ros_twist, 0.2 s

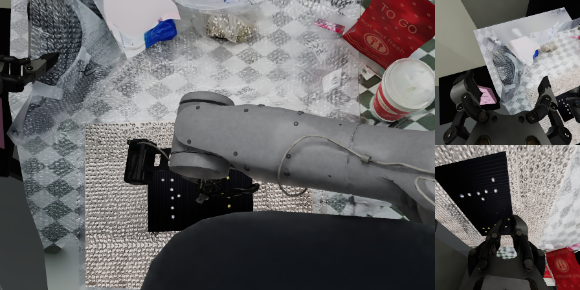R 326 70 46, -3 0 -100, 100 0 -3, 13. L 458 355 235, 80 -20 -57, -26 -97 -2, 121. Camera 169 37 1024, 20 2 -98, 10 -100 0

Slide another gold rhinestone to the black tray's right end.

right_twist: {linear: {x: 0.006, y: -0.026, z: 0.000}, angular: {x: 0.00, y: 0.00, z: 0.00}}
right_gripper: {position: 0.014}
left_twist: {linear: {x: 0.000, y: 0.000, z: 0.000}, angular: {x: 0.00, y: 0.00, z: 0.00}}
left_gripper: {position: 0.121}
